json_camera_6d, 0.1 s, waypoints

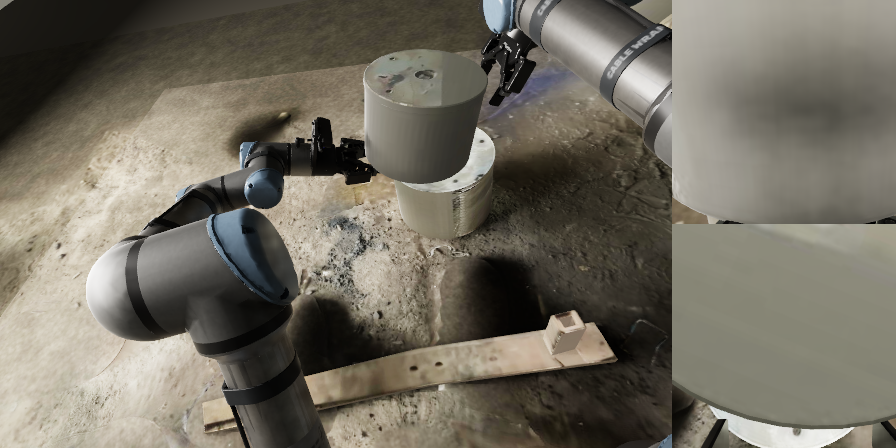R 307 -269 812, -27 64 72, -8 -76 64, 88. L 109 -148 929, 99 0 14, 9 76 -65, 56. Camera 848, -24 -60 -76
{"right": {"position": [0.307, -0.269, 0.812], "rotation": [-0.959, -0.113, -0.259, -0.083, -0.762, 0.642], "gripper": 0.088}, "left": {"position": [0.109, -0.148, 0.929], "rotation": [0.104, -0.653, -0.750, 0.094, 0.757, -0.646], "gripper": 0.056}}

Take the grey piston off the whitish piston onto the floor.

{"right": {"position": [0.306, -0.270, 0.812], "rotation": [-0.958, -0.115, -0.262, -0.086, -0.759, 0.645], "gripper": 0.088}, "left": {"position": [0.110, -0.157, 0.918], "rotation": [0.107, -0.649, -0.753, 0.100, 0.761, -0.641], "gripper": 0.056}}
